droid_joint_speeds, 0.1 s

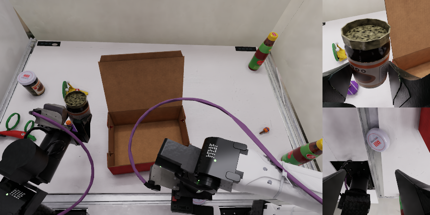R joints 66 78 62 -72 -5 -18, 77 -125 117, -6 6 -100, 99 -11 -7, 86. L joints -25 32 15 15 -12 3, 276 219 192, 97 -22 -5, -22 -97 -6, 60. Camera -1 5 702, 51 -4 -86, -2 -100 4

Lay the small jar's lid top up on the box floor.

[0.16, -0.03, -0.11, 0.07, 0.08, -0.24, 0.03, 0.68, 0.63, 0.20, 0.43, 0.62, 0.00, 0.79]
